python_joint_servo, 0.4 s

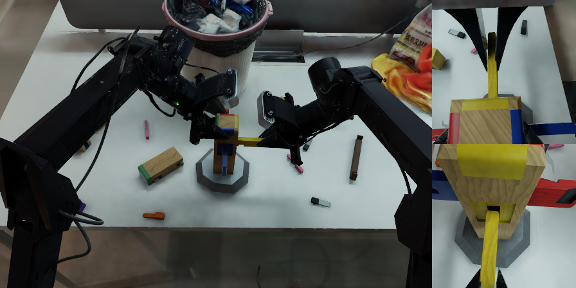R joints 13 122 110 -62 -44 -72, 429 -76 136, -1 71 -71, 100 1 0, 9. L joints -24 128 128 -67 39 59, 428 10 185, 1 -71 -71, -100 -2 0, 48. Camera -2 12 716, 58 2 -81, 6 -100 2
right.servo_j([0.224, 2.124, 1.915, -1.089, -0.761, -1.251])
right.gripper.move(0.009)
left.servo_j([-0.412, 2.232, 2.226, -1.162, 0.684, 1.031])
left.gripper.move(0.048)

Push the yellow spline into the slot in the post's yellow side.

right.servo_j([0.235, 2.128, 1.917, -1.080, -0.761, -1.237])
right.gripper.move(0.000)
left.gripper.move(0.034)
